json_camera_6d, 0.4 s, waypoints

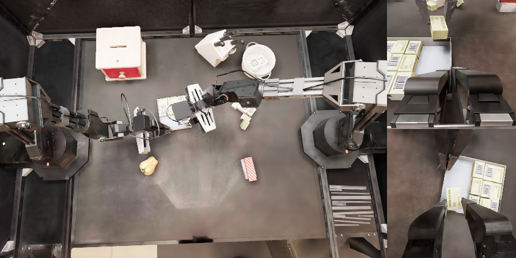R -26 -36 877, -53 29 80, -37 -92 9, 19. L -90 2 911, 89 -4 44, 15 96 -22, 1. Camera 917, 0 -22 -98
{"right": {"position": [-0.026, -0.036, 0.877], "rotation": [-0.763, 0.248, -0.597, -0.373, -0.923, 0.094], "gripper": 0.019}, "left": {"position": [-0.090, 0.002, 0.911], "rotation": [0.420, -0.268, -0.867, 0.151, 0.963, -0.224], "gripper": 0.001}}

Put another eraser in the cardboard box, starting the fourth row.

{"right": {"position": [-0.068, -0.037, 0.881], "rotation": [-0.750, 0.129, -0.649, -0.230, -0.971, 0.073], "gripper": 0.005}, "left": {"position": [-0.090, 0.002, 0.911], "rotation": [0.420, -0.267, -0.867, 0.150, 0.963, -0.224], "gripper": 0.000}}
